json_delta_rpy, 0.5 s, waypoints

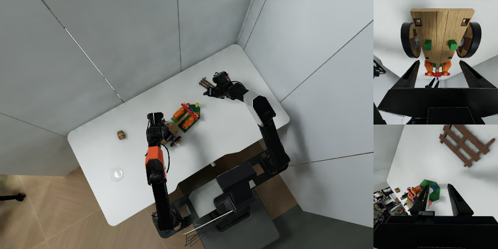R 494 -183 82, 39 39 -84, -38 -76 -53, 39. L 411 109 103, 10 -33 -94, 95 30 0, 90. Camera 119 148 1462, 20 -10 -98, -46 -89 0

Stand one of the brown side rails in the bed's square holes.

{"right": {"position": {"x": 12.8, "y": -31.8, "z": -17.6}, "rotation": {"roll": -15.6, "pitch": -7.5, "yaw": 19.7}, "grip": 0.49}, "left": {"position": {"x": 0.0, "y": -0.1, "z": -0.1}, "rotation": {"roll": 0.0, "pitch": -0.1, "yaw": 0.1}, "grip": 0.95}}
